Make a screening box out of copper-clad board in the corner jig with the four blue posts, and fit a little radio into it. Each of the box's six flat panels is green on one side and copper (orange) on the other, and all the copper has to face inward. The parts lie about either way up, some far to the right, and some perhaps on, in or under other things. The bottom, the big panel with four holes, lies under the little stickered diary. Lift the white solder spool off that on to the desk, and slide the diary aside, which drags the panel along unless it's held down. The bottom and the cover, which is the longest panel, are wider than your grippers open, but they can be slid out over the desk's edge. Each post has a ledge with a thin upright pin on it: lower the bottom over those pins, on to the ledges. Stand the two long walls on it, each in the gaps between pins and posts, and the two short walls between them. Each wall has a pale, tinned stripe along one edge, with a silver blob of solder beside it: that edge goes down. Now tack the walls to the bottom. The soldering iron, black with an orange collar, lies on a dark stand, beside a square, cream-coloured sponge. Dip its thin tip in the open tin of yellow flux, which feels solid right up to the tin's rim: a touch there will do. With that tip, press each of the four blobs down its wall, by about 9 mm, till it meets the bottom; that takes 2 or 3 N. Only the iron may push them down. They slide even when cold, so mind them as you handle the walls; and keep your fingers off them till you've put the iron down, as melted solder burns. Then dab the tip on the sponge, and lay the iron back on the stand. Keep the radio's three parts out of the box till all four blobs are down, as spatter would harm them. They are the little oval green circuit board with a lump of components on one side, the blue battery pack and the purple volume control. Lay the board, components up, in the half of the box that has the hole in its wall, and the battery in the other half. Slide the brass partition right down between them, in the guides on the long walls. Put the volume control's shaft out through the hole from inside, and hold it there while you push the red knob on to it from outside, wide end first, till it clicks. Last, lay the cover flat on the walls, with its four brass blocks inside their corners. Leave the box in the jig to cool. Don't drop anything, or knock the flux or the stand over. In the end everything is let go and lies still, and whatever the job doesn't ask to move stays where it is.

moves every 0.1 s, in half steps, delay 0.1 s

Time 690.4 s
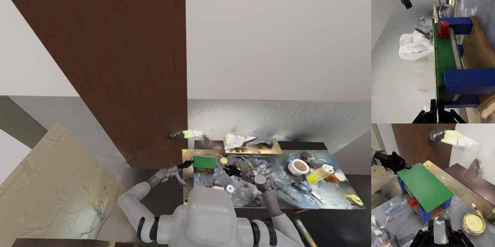C549 R572758365436550559568500574019e632732247 L519773385592500540500600500003e417731305

hold
hold
L500502500502500499514
L500502500502500499511
L500502500500500500509
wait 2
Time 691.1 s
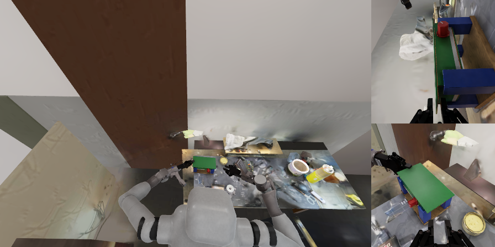C549 R572758365436550559568500574019e632732247 L519773385592500540500600500013e417732305

hold
L488500503
L475500503
L463496504
L460490503
L460478501
